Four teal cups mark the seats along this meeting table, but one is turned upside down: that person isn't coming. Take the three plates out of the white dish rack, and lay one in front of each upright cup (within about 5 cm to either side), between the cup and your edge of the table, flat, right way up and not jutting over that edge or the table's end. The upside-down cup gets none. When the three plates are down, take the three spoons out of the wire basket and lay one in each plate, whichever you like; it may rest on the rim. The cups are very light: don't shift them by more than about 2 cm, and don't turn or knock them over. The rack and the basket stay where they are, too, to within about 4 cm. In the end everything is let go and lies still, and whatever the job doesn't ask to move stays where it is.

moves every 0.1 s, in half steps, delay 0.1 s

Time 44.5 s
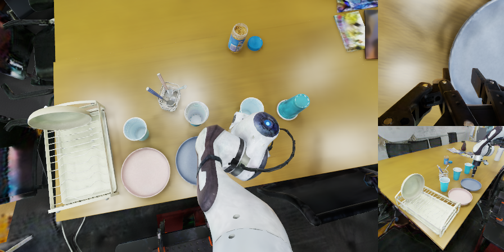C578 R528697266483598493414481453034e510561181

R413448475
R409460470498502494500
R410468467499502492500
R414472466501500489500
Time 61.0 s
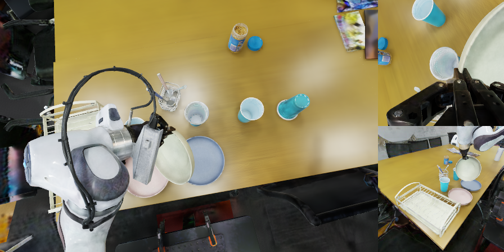C578 R490644274560575528469554422004e493549155

R586534485489526510495
R583538488487524513495
R580542493488524515495
R578546500491522516495
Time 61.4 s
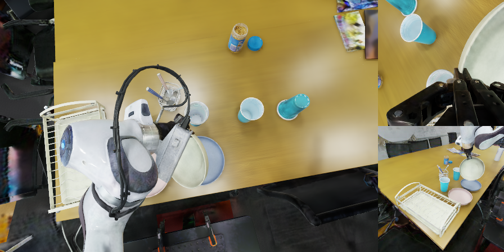C578 R504648272560579516456549424004e496549156

R576550506491520518495
R575552508492518520495
R575552508493518523495
R575550508493518523495
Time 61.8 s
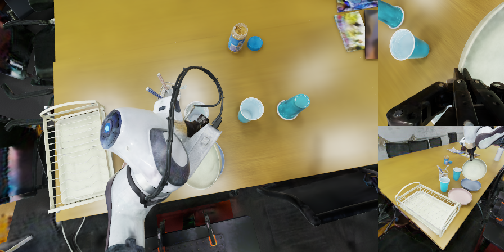C578 R517654271554584508445542428004e498550158

R575548510492516526495
R576548512492516526495
R575548514493514528495
R576546518493514530495
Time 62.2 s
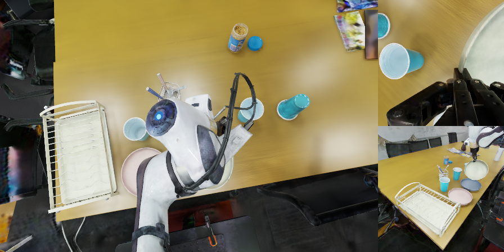C578 R529660270543590501434532432004e502551161

R577546520494512532495
R577548522494510532495
R578548524493508534495
R578550524493508534495
